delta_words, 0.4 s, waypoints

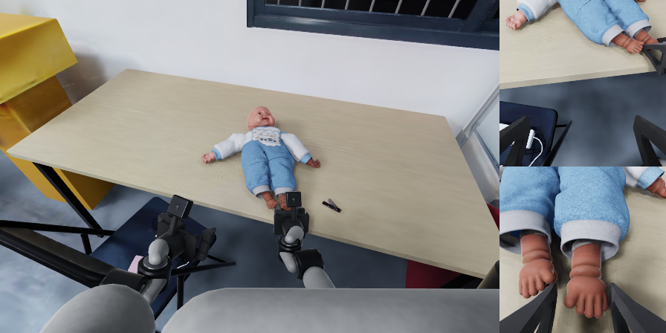R 117 665 463, -8 38 92, 100 1 8, 45. L -131 554 334, 36 51 78, 91 0 -42, 89. Base. Camera 691, 0 71 70, 100 0 0

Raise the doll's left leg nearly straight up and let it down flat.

R down 5 away 4 tipaway 0 close 21 L right 0 tipaway 0
